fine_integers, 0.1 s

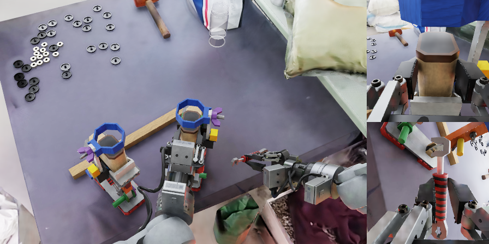R 463 -301 129, 75 43 -50, 63 -24 74, 18. L 537 -162 261, 82 -55 -17, -55 -83 0, 42. Camera 107 52 1030, 50 -23 -84, -42 -91 0
46333,-30054,12860,18029,17577,14112,1760,53682,-16185,26120,20621,-6264,17388,4197

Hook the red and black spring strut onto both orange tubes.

46211,-28700,13589,16091,18464,15083,236,53527,-16354,26119,20595,-6293,17356,2850
